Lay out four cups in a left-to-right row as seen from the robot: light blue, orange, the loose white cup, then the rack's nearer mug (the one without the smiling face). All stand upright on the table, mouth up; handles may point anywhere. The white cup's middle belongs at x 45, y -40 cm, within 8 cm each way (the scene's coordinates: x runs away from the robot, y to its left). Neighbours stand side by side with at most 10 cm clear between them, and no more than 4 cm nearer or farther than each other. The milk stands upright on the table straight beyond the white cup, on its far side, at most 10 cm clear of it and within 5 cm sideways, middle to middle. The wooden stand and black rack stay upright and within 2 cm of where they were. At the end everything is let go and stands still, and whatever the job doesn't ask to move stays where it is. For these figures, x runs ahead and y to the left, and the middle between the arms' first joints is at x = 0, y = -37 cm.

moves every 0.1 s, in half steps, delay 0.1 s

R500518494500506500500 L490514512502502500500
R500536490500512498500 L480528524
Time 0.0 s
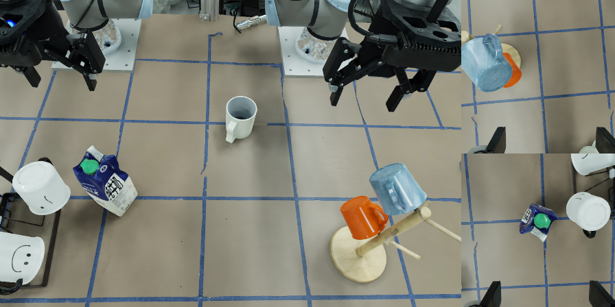C559 R438606342500600498400500504087 L556602332497598482400499507088

R500574478500524498500 L458556550504508498500
R498608468500534496500 L441580575506512498500
R498644458500546494500 L423606599508516498460
R498670450500556494500 L409626617510520498460
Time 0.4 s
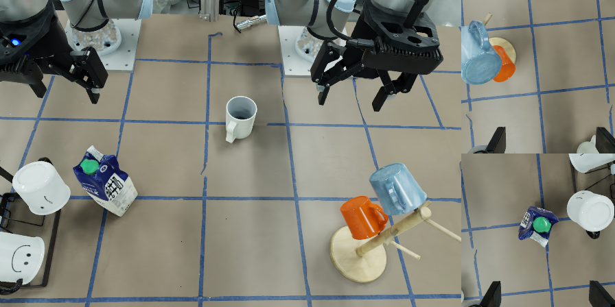C559 R438616339500600498401501514087 L551609338497599484401499511088

R498674450502556492500 L399640629510522496460
R498670452502556494500 L395648635512524496490
R498640462502546494500 L393650639512526496470
R498612470502536496500 L393652641512528494484
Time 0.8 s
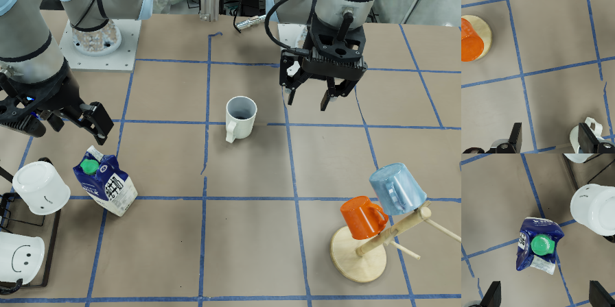C559 R438636333503600498407503537087 L539626353497599489402500520047

R498576480500524496500 L391652641510530494500
R498546488500514498500 L391654643510532494500
R498526494500508498500 L391654643510534494500
R500514498 L391652643510536494500
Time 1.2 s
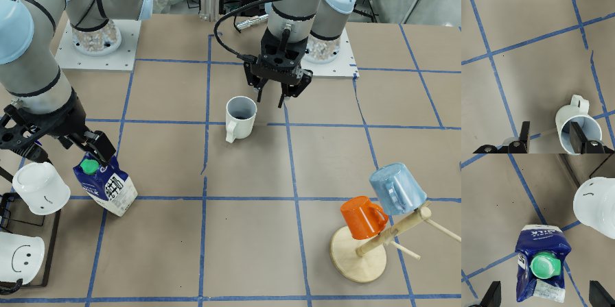C559 R437645331504600498411504545087 L525645370499600493405501532044

R500506498 L399644633510536494500
L407634623508534492500
L427608601506528494500
L443586581504522494500
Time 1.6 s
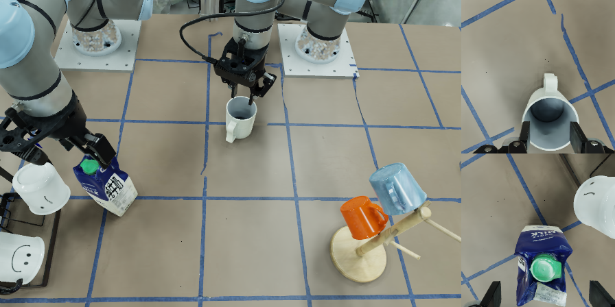C559 R437645331504600498411505546087 L513661385500600497411502546044

L462558554504516496500
L476536532502510498500
L488520518
L494510508
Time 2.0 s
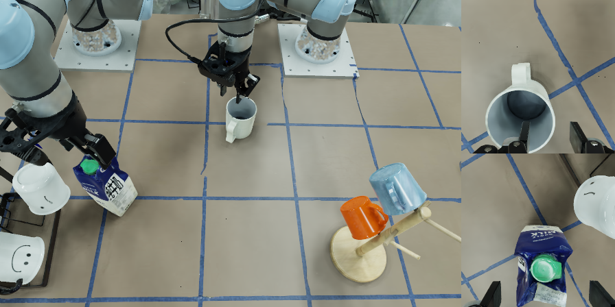C559 R437645331504600498411505546087 L509668391502600498414502551044

L498504504
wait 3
R500510500 L500512502
R500522500 L500520502
R500532500 L500530500
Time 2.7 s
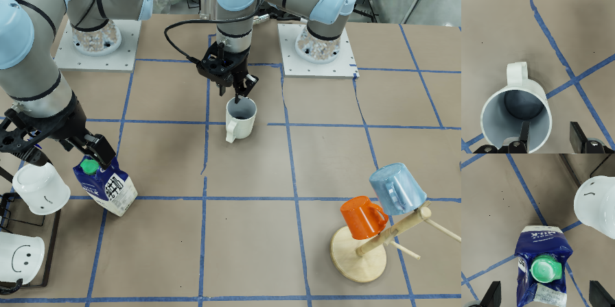C559 R437646330504600498411505546087 L509669392502600498414502552044

R500542502 L500536500
R502546502 L500538500
R502548500 L502540500
R502548500 L502540500
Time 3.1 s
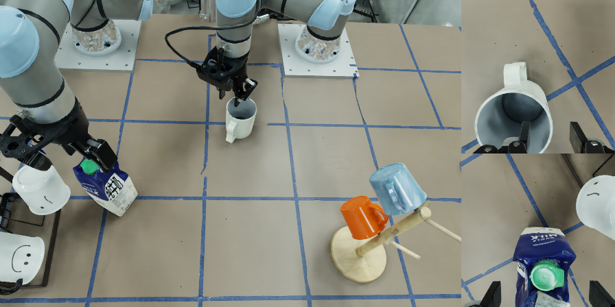C559 R437650330504600498411505546087 L508673392502600498414502552044

R502548500 L502542500
R502548502 L502540498
R502548502 L502540498
R502548502 L502530498500500500460
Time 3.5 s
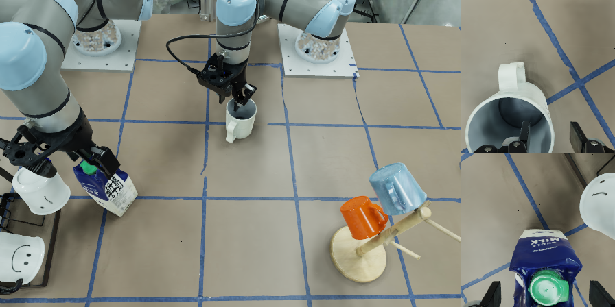C559 R437656330504600498412505546087 L509678392502600498415502552044

R502548502 L502520498500500500460
R502536502 L502512500500500500460
R502526502 L502506500
R502516504502498502460 L500504500500500500470
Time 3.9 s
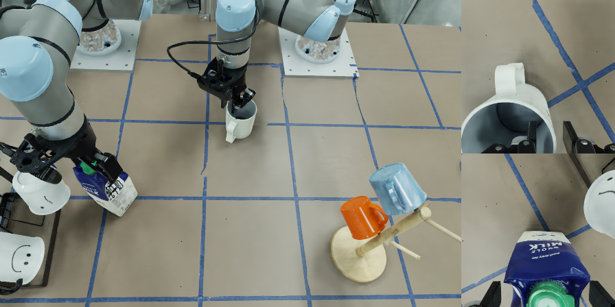C559 R437660330504600498412505546087 L509680392502600498415502552016

R502510504502498502460 L500502500500500500485
R502506504502498502460 L500502500502500500492
R500504504 L500502500502500500492
R500502504500500500460 L502488500502500500493
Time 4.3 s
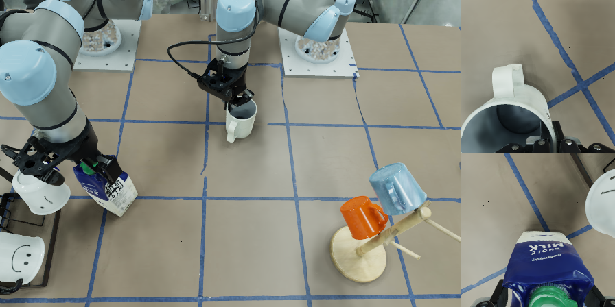C559 R438661330504600498411504546061 L509680392502600498415502552008

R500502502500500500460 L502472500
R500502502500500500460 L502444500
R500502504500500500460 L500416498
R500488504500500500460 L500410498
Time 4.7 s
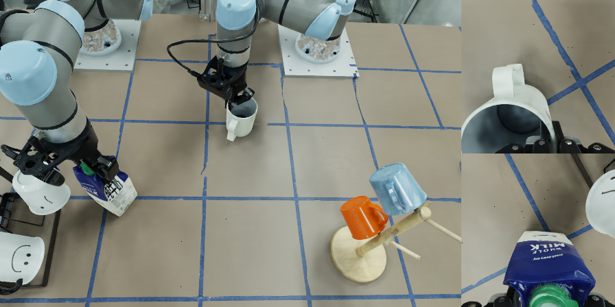C559 R438661330504600498411504546054 L509677392502600499415502552007

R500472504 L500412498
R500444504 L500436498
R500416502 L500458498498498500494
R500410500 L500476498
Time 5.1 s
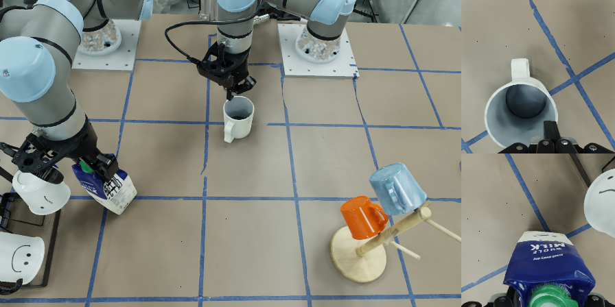C559 R438657330504600498411504546054 L509667392502600499415502552000

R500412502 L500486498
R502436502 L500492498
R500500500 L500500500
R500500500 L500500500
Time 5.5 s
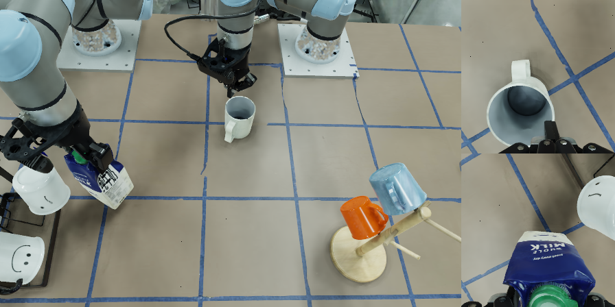C559 R438649330504600498411504546054 L509666392502600499414502552000

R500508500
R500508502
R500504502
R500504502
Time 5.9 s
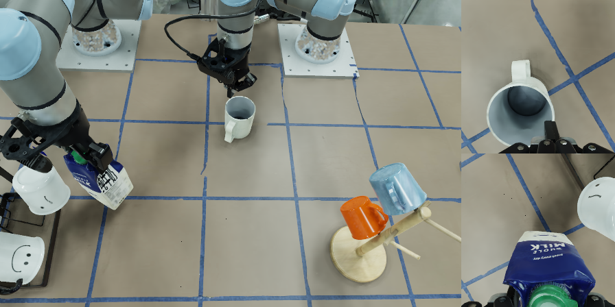C559 R438649330504600498411504546054 L509666392502600499414502551000

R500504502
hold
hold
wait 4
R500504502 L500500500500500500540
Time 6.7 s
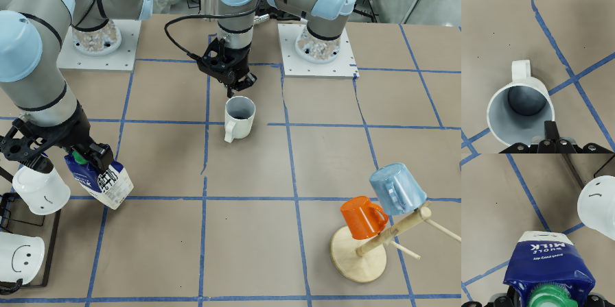C559 R438650330504600498411504546054 L509666392502600498414502551000

R502508504 L500500500500500500540
R502500504 L496514500500500500540
R502490504 L494530500500500500540
R500480502 L494540500502500500530
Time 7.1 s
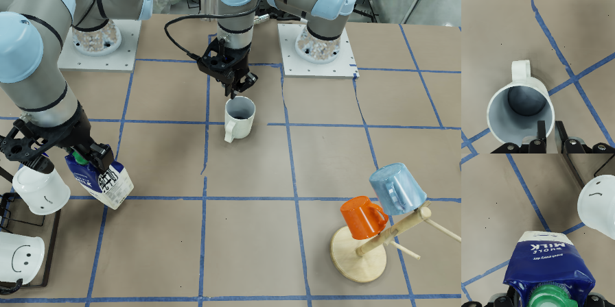C559 R438650330504600498411504546054 L509667392502600498414502551028

R500472502 L494546500502500500515
R500474500 L496548500
R502478500 L498548500
R502486500 L500548500
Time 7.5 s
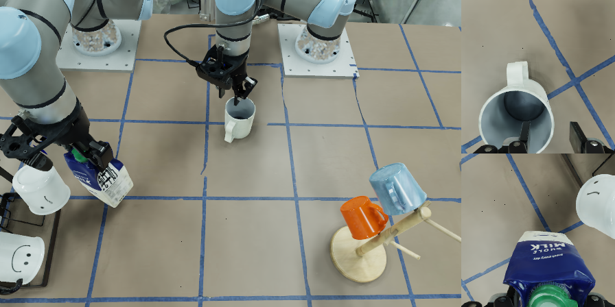C559 R438648331504600498411504546054 L508672392502600499414502551044

R502490498 L500548500
R502492498 L500548500
R502492498 L502546500
R502494498 L502536500500500500460
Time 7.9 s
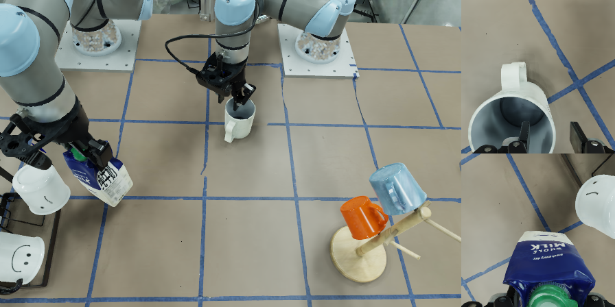C559 R438648331504600498411504546054 L508678392502600499414502551044

R500494498 L502524500500502500460
R500494500 L502514500500500500460
R500496500 L500508500
R500496500 L500504500500500500470
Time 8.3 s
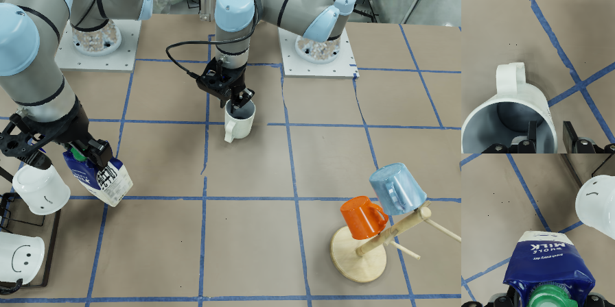C559 R438647330504600498411504546054 L508680392502600499414502552016

L500504500500500500485
L502504502500500500492
L502504502500500500492
L502488502502500500493
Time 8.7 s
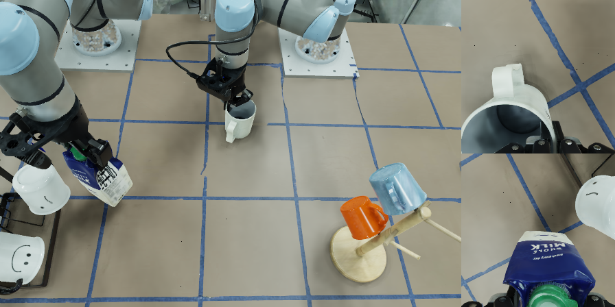C559 R438647330504600498411504546054 L508680392501600498414502552008

L502472502
L502444502
L500416498
L500412498
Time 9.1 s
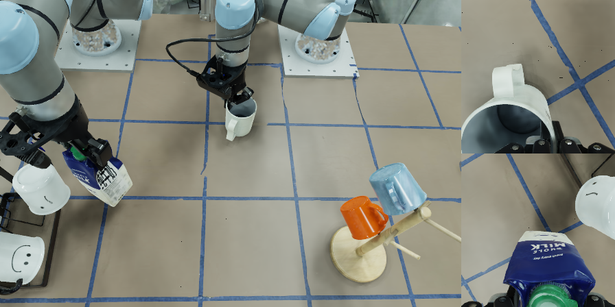C559 R438647330504600498411504546054 L508676392502600499414502552007

L500414498
L500438498
L500458498
L500476498
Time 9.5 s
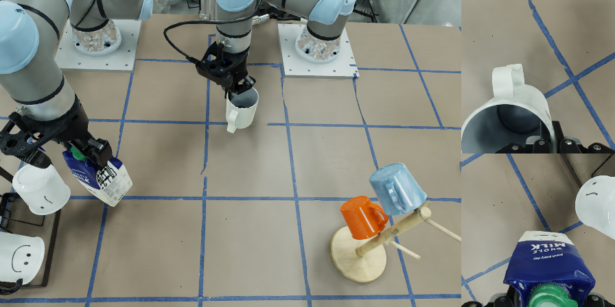C559 R438647330504600498411504546054 L508667392502600499414502552007

L500488498
L500494498
L500496498
hold
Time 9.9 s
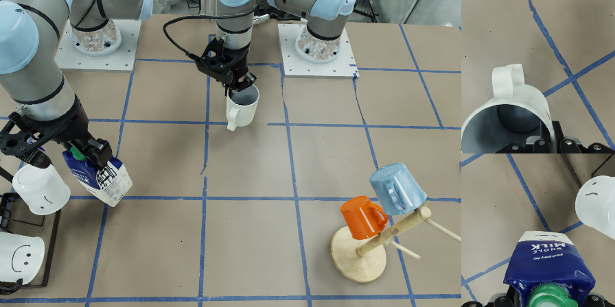C559 R438647330504600498411504546054 L508666392502600499414502552007

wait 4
L484500482500508500493
L470500466500516500493
L437502433500534500493
L411504405500550500493
L387504379500562500493
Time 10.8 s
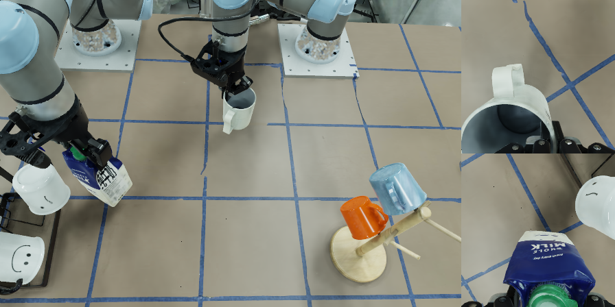C559 R438647330504600498411504546054 L504665387501600499419502559007

L369506363500572500493
L377516371500566498493
L389524387500558498493
L421548419500542498493
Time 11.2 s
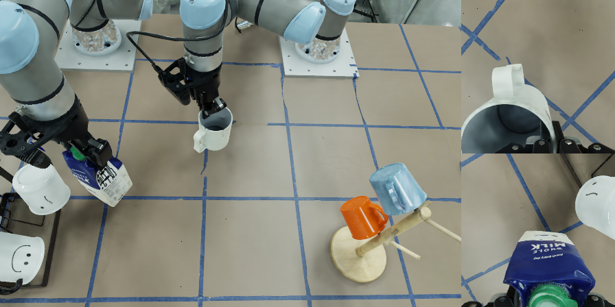C559 R438647330504600498411504546054 L489666371501600498439502579007

L448570446500528500493
L470574470500516500493
L484570486500508500493
L492562494
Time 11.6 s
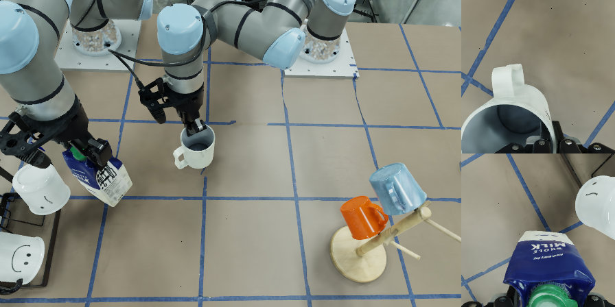C559 R438647330504600498411504546054 L483673364501600498448502585007

L496556502
L498542502
L498528504
L498518504
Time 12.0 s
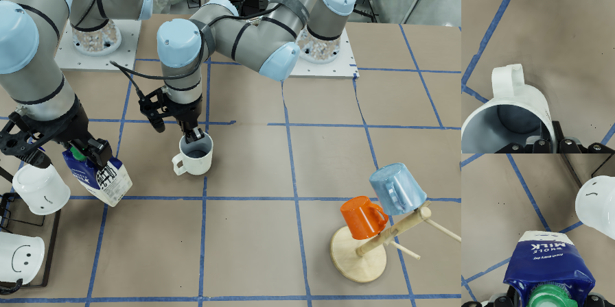C559 R438647330504600498411504546054 L483679364501600498448502586007

L500510504
L500508504
L500506504
L500506504
L500506504
L500506504
L500504504
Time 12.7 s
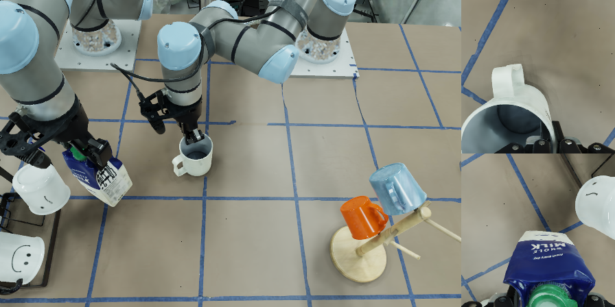C559 R438647330504600498411504546054 L483680364501600498448502586007

L500502502
L500502502
hold
hold
L500500500500500500529
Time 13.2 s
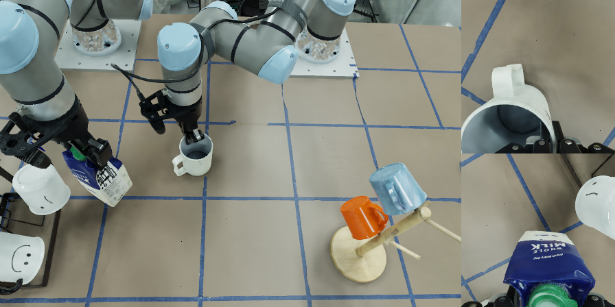C559 R438647330504600498411504546054 L483680364501600498448502586007

L500498500500500500529
L500498500500500500529
L500498500500500500529
L500498500500500500519
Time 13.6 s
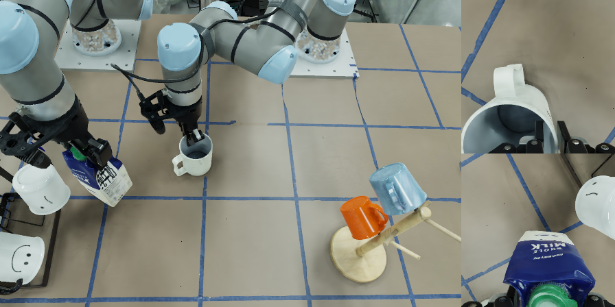C559 R438647330504600498411504546053 L483680364501600498448502586032

hold
L500484500
L498468500
R522500496502498500490 L498440500
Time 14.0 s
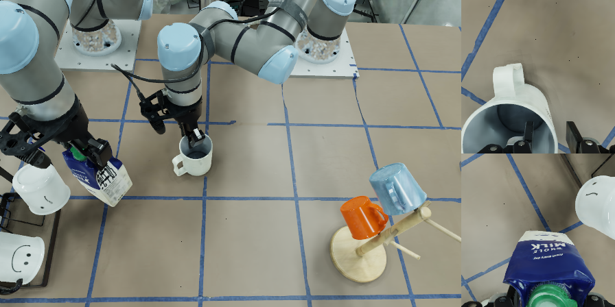C559 R438647330504600498411504546053 L483680364501600499448502586037

R542500494502494500490 L498416500
R588500485502490500490 L514412492494508500500
R626498481500486500490 L530416484490514500500
R666498475500484500490 L566432465482530498500
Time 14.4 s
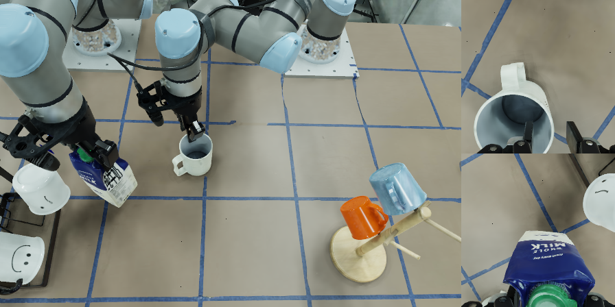C559 R444647329504600499410504543053 L483670364501600498450503587037

R696500470500482500490 L598446449474542496500
R710500468500482500490 L635458433466558488500
R714500468500484500490 L665462419460570482500
R688508472500486500490 L685464410456576474540
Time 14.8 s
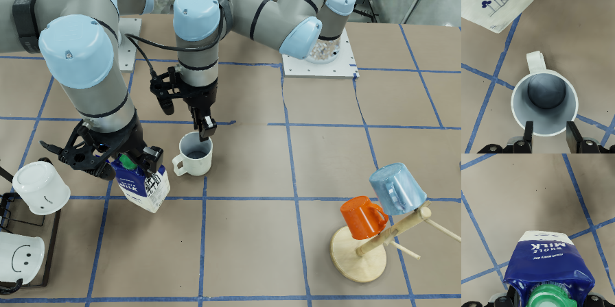C559 R467647326504600499407504537053 L495664358502599486468514594037

R660518477500490500490 L697464404454578466540
R612542485500492500490 L705462402456576458540
R572564491 L707462402458574450540
R540568496 L709462402461572442537
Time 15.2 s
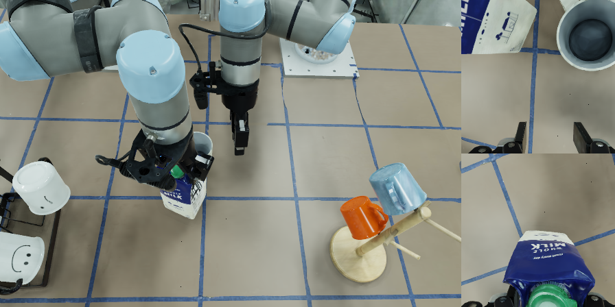C559 R485650323504600500406504533053 L519660346507594466502534594065

R520566498 L711460402465568434523
R510560500 L711460404471564428510
R504552500 L711460404475560422510
R502538500 L697462412481552424500
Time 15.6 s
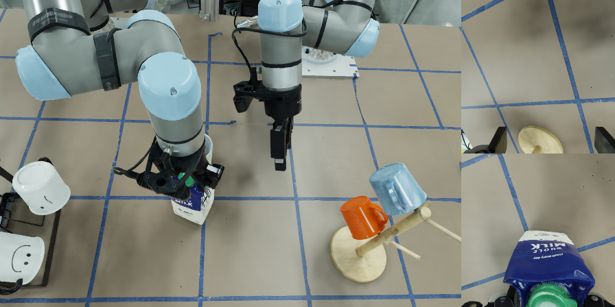C559 R488658323504600499405504532053 L544655334519584448539542582087

R500524502 L683468418485544426500
R500514502 L649474435489534438500
R500508502 L620480449494524448500
R500506502 L582488465498516466500
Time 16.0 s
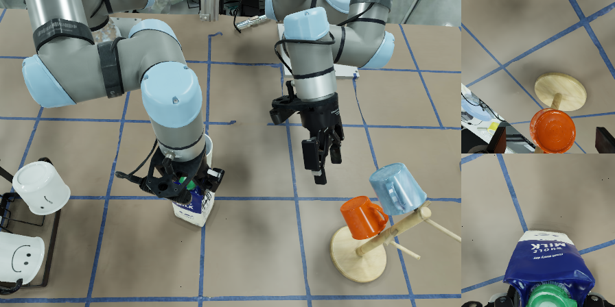C559 R488660323504600499405504532053 L564651324532572439564531570087

R500504502 L550492480498508478500
L528496490500504488500
L514498494500502494500
L508500498
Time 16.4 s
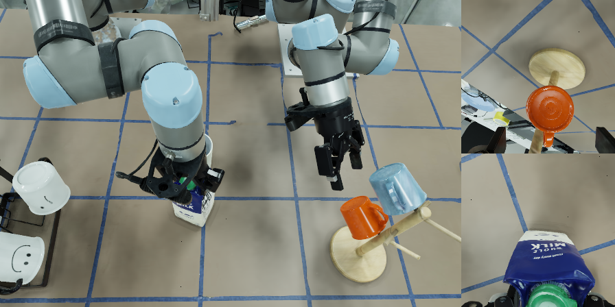C559 R488661323504600499405504532053 L570650322536569437569526568087

L506500498
L504500498
hold
hold
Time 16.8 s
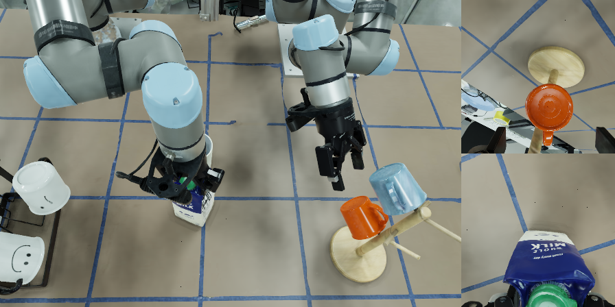C559 R488661323504600499405504532053 L570650322536569437569525568087

hold
R500500500500502500534 L510512490
R500500500500502500534 L516524480500502502500
R500500500500502500534 L526542466
R500500500500500500534 L532556452
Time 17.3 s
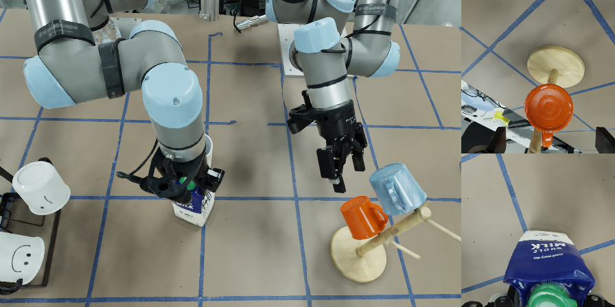C559 R488661323504600499406504533056 L572652320536569437569525568087

R500484500500500500531 L532556452
R498466498500500500515 L528554454
R498444500 L524544462
R498422498 L518538468
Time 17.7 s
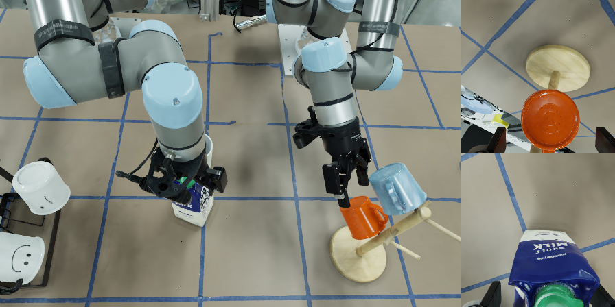C559 R488660323504600500406504533087 L575659314535569437569526567087

R496396498500500498500 L516532472
R496378500502500496500 L514528474
R498386506512504490500 L510520480
R500402512522508484500 L506514488
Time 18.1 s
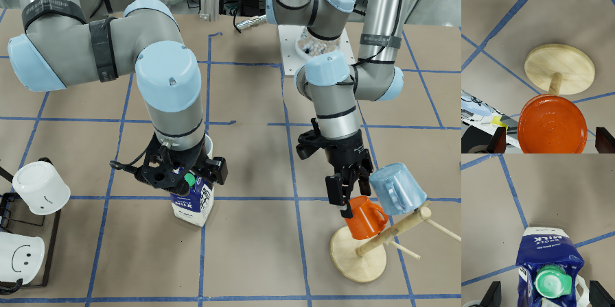C559 R487648323505600501406504533087 L577663311535569437569526567087

R504420522540518472500 L504508494502500502460
R508434528554526464500 L502504496502500502460
R512440536568538451500 L500502498502500500460
R516442540578548445500
